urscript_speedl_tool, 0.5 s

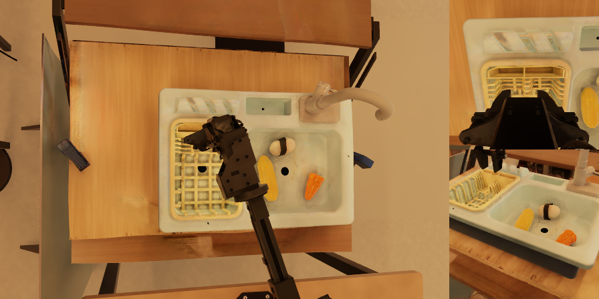R 124 670 38, -1 100 3, 100 1 -2, 35. Camera 796, 22 97 4, 98 -22 0

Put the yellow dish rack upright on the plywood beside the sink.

speedl(in_tool([-0.010, 0.007, 0.089, -0.02, -0.02, -0.03]), a=5)
rq_move(98)
